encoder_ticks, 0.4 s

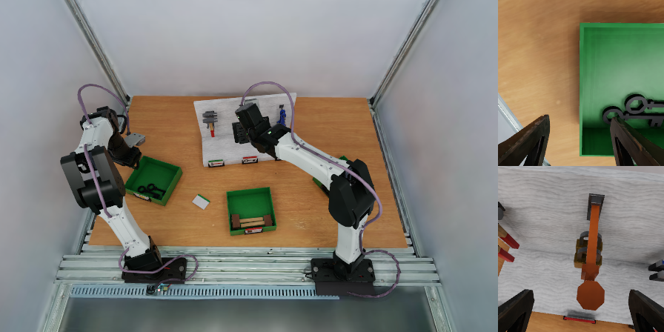R joints 43 109 94 -27 22 18, 436 4 208, 75 18 -63, 24 -97 1, 75. L joints 21 113 90 -67 0 39, 348 435 90, -1 0 -100, -32 -95 0, 50. Camera -156 5 951, 50 0 -86, 0 -100 1
2533,3293,3112,1744,2303,2255,75,2284,3329,3070,1281,2048,2495,50

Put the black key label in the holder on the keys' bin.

2596,3219,2859,1931,2402,2327,76,2284,3329,3070,1281,2048,2495,50
